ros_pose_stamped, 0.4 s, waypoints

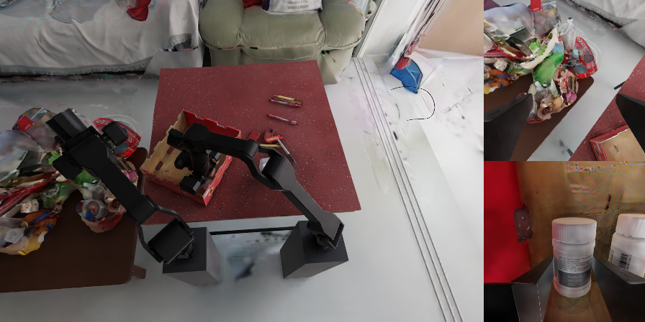R 225 168 40, -15 8 -99, 86 -47 -17, 36. L 254 459 248, 53 46 -71, 67 -74 2, 86. Camera -174 43 879, 49 -2 -87, -6 -100 -1
right_pose: {position: {x: 0.2254, y: 0.1678, z: 0.0401}, orientation: {x: -0.857, y: -0.509, z: 0.047, w: 0.072}}
right_gripper: {position: 0.0360}
left_pose: {position: {x: 0.2541, y: 0.4590, z: 0.2484}, orientation: {x: -0.862, y: -0.334, z: -0.359, w: 0.130}}
left_gripper: {position: 0.0860}

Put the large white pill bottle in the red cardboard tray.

right_pose: {position: {x: 0.2257, y: 0.1685, z: 0.0352}, orientation: {x: -0.857, y: -0.509, z: 0.042, w: 0.070}}
right_gripper: {position: 0.0509}
left_pose: {position: {x: 0.2541, y: 0.4589, z: 0.2484}, orientation: {x: -0.862, y: -0.334, z: -0.358, w: 0.130}}
